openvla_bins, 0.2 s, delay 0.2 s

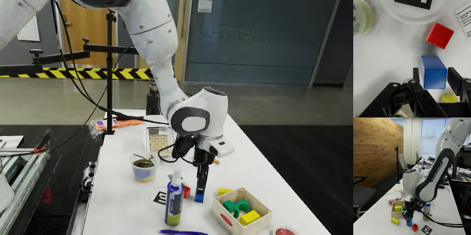R 80 238 833, -9 91 40, 14 -38 91, 46. Camera 607, 9 -91 -41

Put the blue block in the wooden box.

122 116 122 127 128 128 0
